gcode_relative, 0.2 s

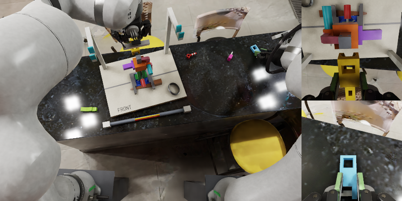R 644 -490 18, 63 31 -71, 44 -90 0, 21. L 534 95 239, 0 0 -100, -30 95 -1, 30. Camera 75 5 917, 32 2 -95, 4 -100 -1

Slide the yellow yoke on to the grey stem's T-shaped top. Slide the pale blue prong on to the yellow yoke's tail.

T1 G91 G1 X0.0 Y0.0 Z0.0 A0.0 B0.0 C0.0 S0.2
T2 G91 G1 X0.3 Y0.0 Z0.0 A0.0 B0.0 C0.0 S0.2
